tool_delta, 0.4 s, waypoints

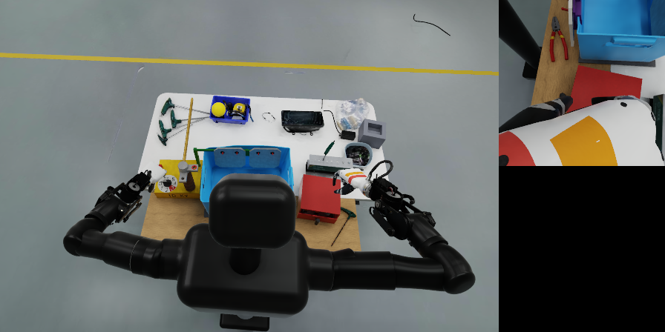R 330 1014 491, -60 80 -3, -5 0 100, 20, tips -40 129 184, -44 173 202, -47 126 145, -65 132 133, -87 137 128. L -377 1185 595, 0 100 0, 43 0 90, 72, tips 34 88 195, 36 189 206, 41 119 149, 61 124 139, 84 127 136. Camera 1284, 1 87 50, 100 -2 0

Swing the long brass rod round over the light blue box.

R500500500500500500507t500501500i500499500l500500500 L498498515501500500507t500500500i500500500
